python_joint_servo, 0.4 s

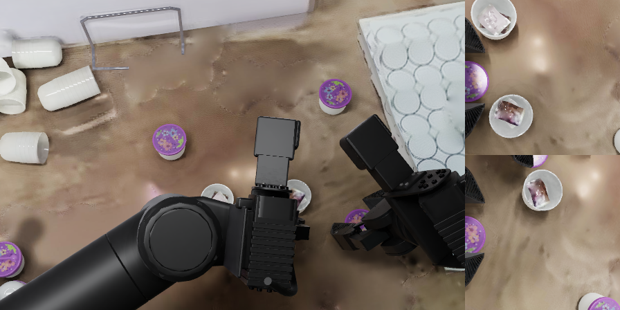R joints -32 -55 55 -119 -99 55 -50, 362 -156 32, 31 17 -93, 47 -88 0, 54. L joints -43 23 -71 -100 111 39 78, 378 -26 30, 33 -10 -94, -30 -95 -1, 56. Camera 157 61 828, 38 -8 -92, -19 -98 0
right.servo_j([-0.558, -0.955, 0.962, -2.070, -1.727, 0.951, -0.871])
right.gripper.move(0.054)
left.servo_j([-0.758, 0.399, -1.242, -1.752, 1.936, 0.678, 1.364])
left.gripper.move(0.056)

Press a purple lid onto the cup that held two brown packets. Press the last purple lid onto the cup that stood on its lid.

right.servo_j([-0.545, -0.956, 0.975, -2.050, -1.691, 0.947, -0.840])
right.gripper.move(0.055)
left.servo_j([-0.741, 0.387, -1.256, -1.732, 1.901, 0.659, 1.344])
